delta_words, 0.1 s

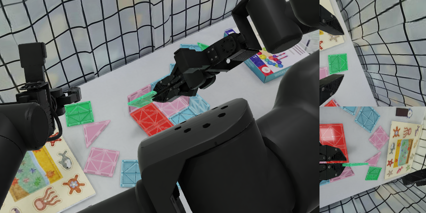R -6 747 658, -69 72 6, -35 -40 85, 6. L -252 712 627, -11 64 76, 99 -1 15, 87. Camera 872, 0 77 64, 100 0 0

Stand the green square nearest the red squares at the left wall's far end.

R left 2 down 4 away 3 tipaway 6 ccw 8 tipright 1 close 6 L right 0 open 1
